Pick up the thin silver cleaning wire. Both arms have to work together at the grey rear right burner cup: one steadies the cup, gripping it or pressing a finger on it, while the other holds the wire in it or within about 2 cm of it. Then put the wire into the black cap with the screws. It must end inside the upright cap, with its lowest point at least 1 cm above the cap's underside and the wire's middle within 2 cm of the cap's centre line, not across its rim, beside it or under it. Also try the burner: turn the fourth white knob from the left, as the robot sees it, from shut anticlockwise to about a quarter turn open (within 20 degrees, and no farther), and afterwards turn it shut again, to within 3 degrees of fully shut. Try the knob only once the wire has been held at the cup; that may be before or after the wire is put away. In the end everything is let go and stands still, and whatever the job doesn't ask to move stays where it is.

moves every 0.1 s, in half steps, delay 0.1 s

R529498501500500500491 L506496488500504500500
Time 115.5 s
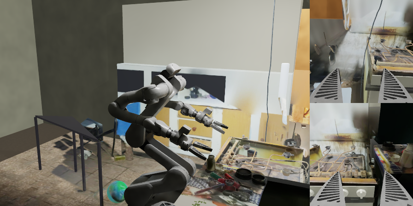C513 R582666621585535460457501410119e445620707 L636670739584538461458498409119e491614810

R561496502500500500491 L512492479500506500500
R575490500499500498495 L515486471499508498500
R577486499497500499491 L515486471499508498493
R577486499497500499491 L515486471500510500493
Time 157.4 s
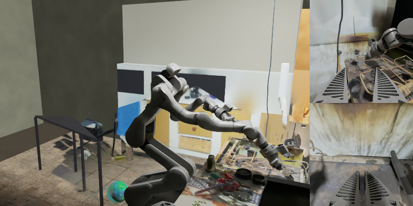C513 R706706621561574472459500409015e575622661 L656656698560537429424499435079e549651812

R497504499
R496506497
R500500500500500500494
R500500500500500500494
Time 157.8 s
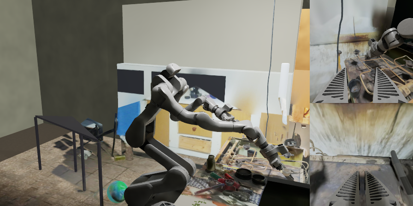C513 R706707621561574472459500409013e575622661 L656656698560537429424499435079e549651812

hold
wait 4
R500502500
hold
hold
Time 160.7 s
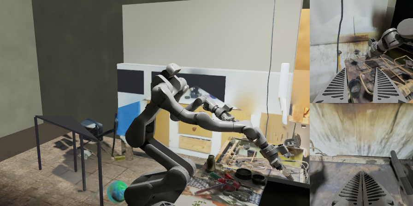C513 R706706621561574472459500409000e575622661 L656656698560537429424499435079e549651812

R496482500
R494478501
R493476503
R492474502
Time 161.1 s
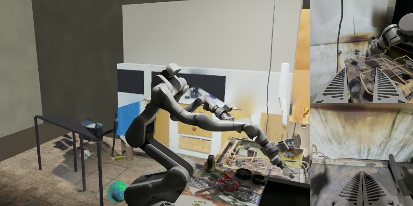C513 R706701621562574472459499409000e574624661 L656656698560537429424499435079e549651812

R495486503
hold
R496506502
R496506502
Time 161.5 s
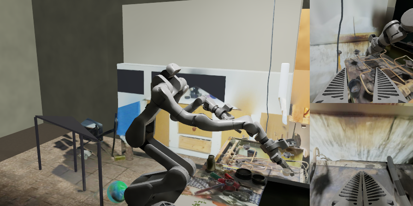C513 R706698621562574472459499409000e574625660 L656656698560537429424499435079e549651812

R496504502
R498504501
hold
hold
hold
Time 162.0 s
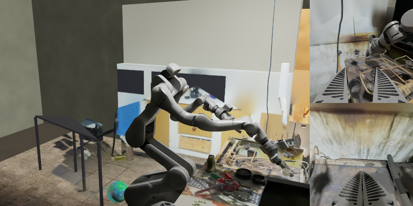C513 R705700621561574472459499409000e574625660 L656656698560537429424499435079e549651812

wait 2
R502504499502498499514
R504510498502496499509
R504514498500494500514
R504514498498494501507
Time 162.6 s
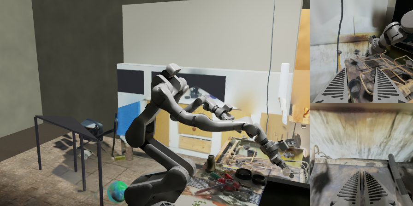C513 R705701621562574474461501408009e574625660 L656656698560537429424499435079e549651812

R502508495498496501505
R502506495
R503508496
R503510496
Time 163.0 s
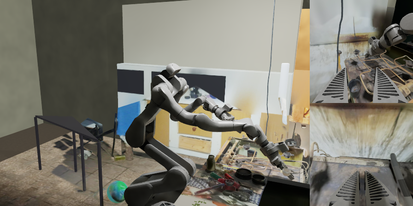C513 R706704621562575475462501407014e574624659 L656656698560537429424499435079e549651812

R504508498
R503504501
hold
hold
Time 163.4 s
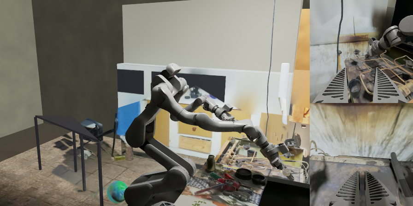C513 R706705621562575475462501407015e575623659 L656656698560537429424499435079e549651812

hold
hold
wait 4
R500504500
R500506500
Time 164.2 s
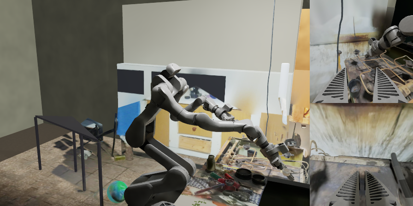C513 R706705621562575475463500407015e575623659 L656656698560537429424499435079e549651812

R502504499
R502502499
R502502499
hold
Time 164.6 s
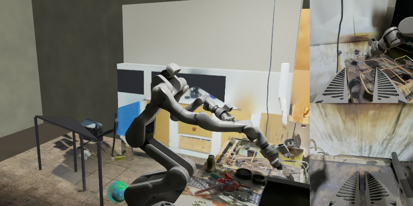C513 R706706621562575475463500407015e575622660 L656656698560537429424499435079e549651812

R502502499
R502502499
R500500500
hold
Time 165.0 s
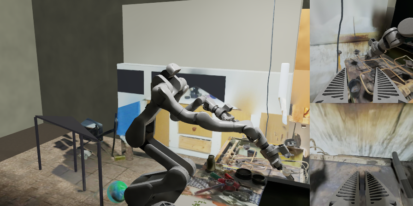C513 R707706621562574475463500407015e575622660 L656656698560537429424499435079e549651812

hold
R497506499
R497506499501500502494
hold
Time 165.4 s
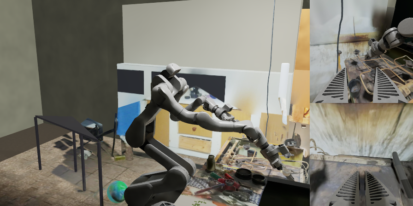C513 R706707621562575476463500407013e575622660 L656656698560537429424499435079e549651812

R500500500500500500504
R499500498500500500507
R497504499
R497504499
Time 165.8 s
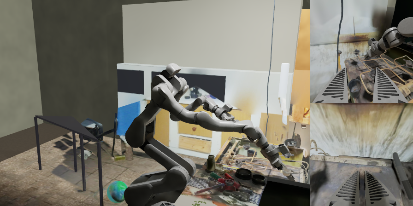C513 R707706621562574476463501407014e576621660 L656656698560537429424499435079e549651812

R500500500500500500495
R501502502500500500495
hold
hold
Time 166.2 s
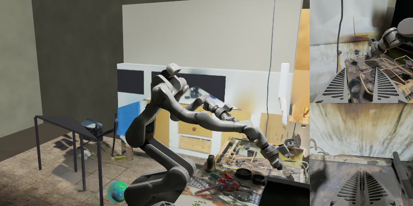C513 R707707621562575476463501407008e576621660 L656656698560537429424499435079e549651812

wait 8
R500502500
hold
hold
hold
hold
hold
R500502500500500500491
R500502500500500500491
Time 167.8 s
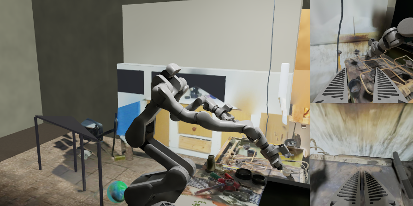C513 R707707621562575476463501407000e576621660 L656656698560537429424499435079e549651812

R496500500
R497496499
R497500499
hold
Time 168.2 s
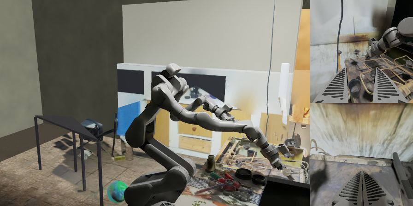C513 R707706621562574476463500407000e575622660 L656656698560537429424499435079e549651812

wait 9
R501502502
hold
hold
hold
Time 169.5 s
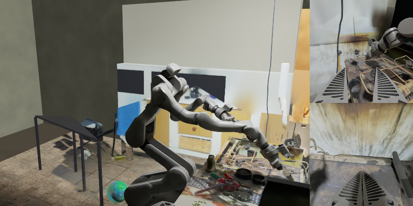C513 R706707621562575476463500407000e575622660 L656656698560537429424499435079e549651812

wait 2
R500498500
R500496500
R500492500
R500492500
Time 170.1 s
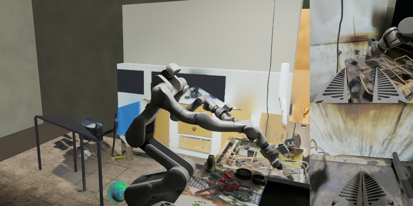C513 R706706621562575476463500407000e575622660 L656656698560537429424499435079e549651812

R498488501
R495486503
R494486501
R494488501
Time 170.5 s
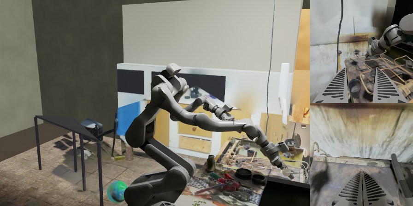C513 R706703622562575476463500407000e574624659 L656656698560537429424499435079e549651812

R494486501
R494486501
R496494500
hold
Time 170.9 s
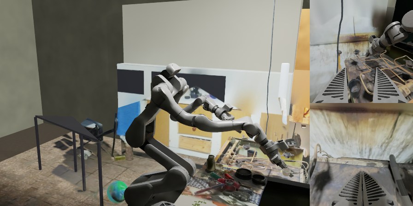C513 R705700622562575476463500407000e573625659 L656656698560537429424499435079e549651812

hold
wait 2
R500506500498498501514
R503512501500496500514
R507512501500494500512
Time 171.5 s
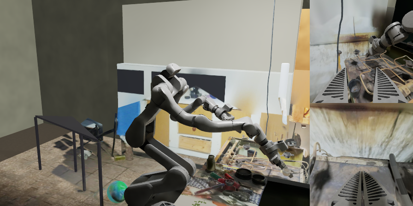C513 R704702622562575476464500407006e573626659 L656656698560537429424499435079e549651812

R511506495
R509500496
R508500498499496498500
R509502500
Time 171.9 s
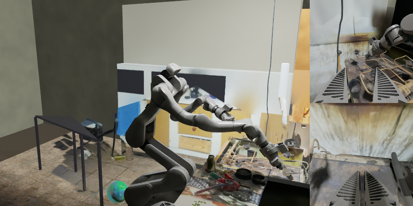C513 R705704622562576478466501406013e574624658 L656656698560537429424499435079e549651812

R506500495
R507498497
R508500498497496499500
R507500501
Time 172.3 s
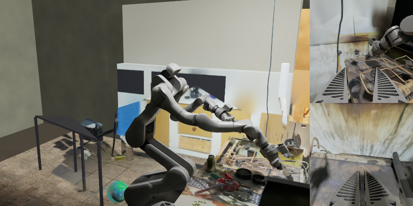C513 R705706622562576479467501406013e574624658 L656656698560537429424499435079e549651812

R506496499
R506496499
R506498499
R506496499
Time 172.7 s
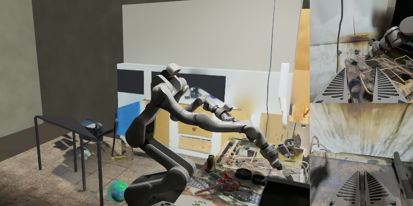C513 R705707622562576479468500405013e574623658 L656656698560537429424499435079e549651812

R504496500
R504496500
R504496500
R503498501
hold
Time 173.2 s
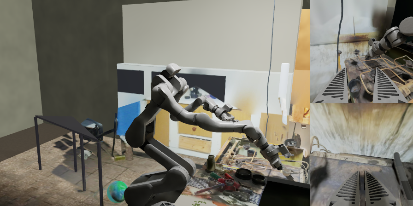C513 R706706622562575479468500405013e575623658 L656656698560537429424499435079e549651812

hold
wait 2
R500500500500500500495
R500502500500500500495
hold
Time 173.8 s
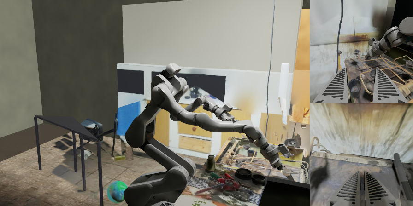C513 R706706622563575479468500405008e575623658 L656656698560537429424499435079e549651812

hold
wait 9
R500502500
hold
hold
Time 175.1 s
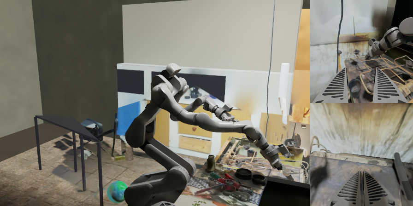C513 R706707622563575479468500405006e575623658 L656656698560537429424499435079e549651812

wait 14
R500502500
hold
hold
hold
hold
hold
R500502500500500500494
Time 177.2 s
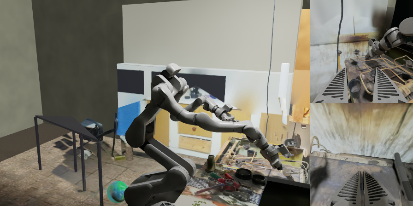C513 R706707622563575479468500405006e575623658 L656656698560537429424499435079e549651812

R500502500500500500494
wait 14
R499502498
hold
hold
hold
hold
R499500498
R499498498
R499494498
R497492499
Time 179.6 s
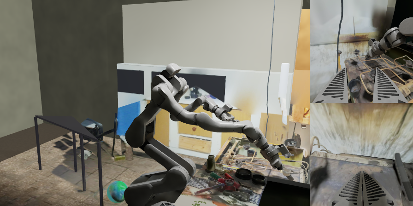C513 R706706622563575479468500405000e575623658 L656656698560537429424499435079e549651812

R496490500
R491490500
R492488502
R490490503
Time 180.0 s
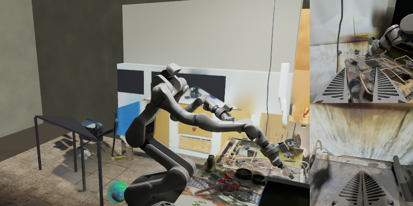C513 R706703622563574479469499405000e574625657 L656656698560537429424499435079e549651812

R490488503
R490488503
R494496501
R496504500
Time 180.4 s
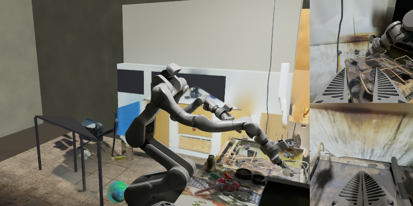C513 R706700622563574479469499405000e573626657 L656656698560537429424499435079e549651812

R496506500
R496502500
R496502500
R497504499
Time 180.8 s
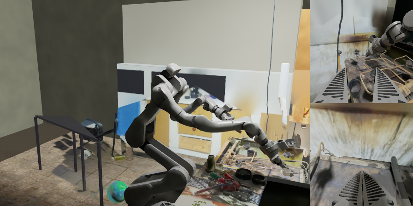C513 R705700622563575479469500405000e573626657 L656656698560537429424499435079e549651812

hold
hold
hold
hold
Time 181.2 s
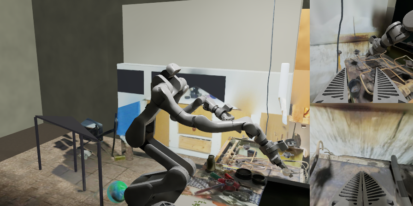C513 R705701622563575479468500405000e572627656 L656656698560537429424499435079e551652811

R498476501499498498500 L504500471500502500486
R494454501501496497500 L509502440500506500486
R488454497499494498500 L518500436502506499494
R487456495497494499500 L523498438502504499487
R487454495499494498500 L522498434502504499487
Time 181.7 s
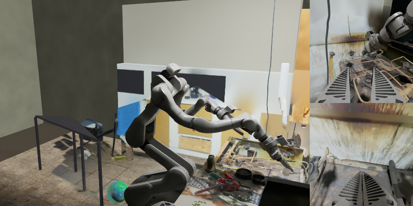C513 R704691623565574481471500404000e571629655 L656657687556538427421499439061e558654807

R488454497499494498500 L523498436502504499494e569504467
R484456490499494498500 L523496436501506497487e569500469
R484456485500492500500 L521498432501506497487
R483458484500492500500 L522496434501504497494
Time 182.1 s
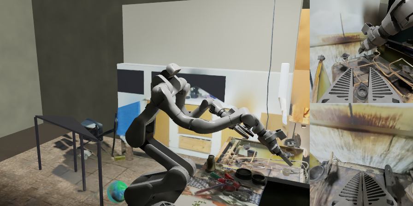C513 R702682621567573483476500403000e569630651 L659658673553539425418499442040e571655799

R483456475498494501500 L524496435500504500487
R481460469498494501500 L524500433500506500487
R481462469501494502500e496484449 L524500435502506499494e559488465
R481464465e493480444 L530502437e556486464
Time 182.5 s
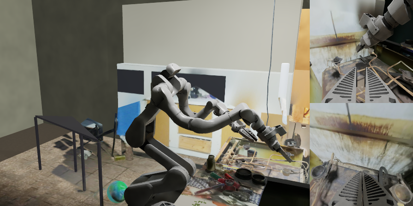C513 R698674618567573487481501402000e569628645 L661660659549540423416499446023e582656790

R478462449496496502500 L536506436
R478464453496496502500 L532508438500502500500
R477468458499494503500 L536510441
R478472459499494503500 L540514441502502499500
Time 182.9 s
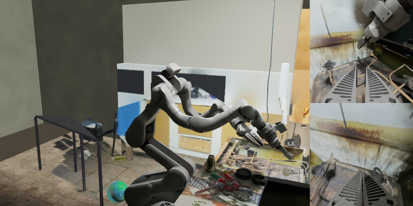C513 R694666610567574490485501401000e567624634 L667664645548541422415499448023e592653781

R478474455499496503500 L539516442
R481490456 L539512442502502499500
R483504459 L537514438
R486510467e475494461 L538514440500502500500
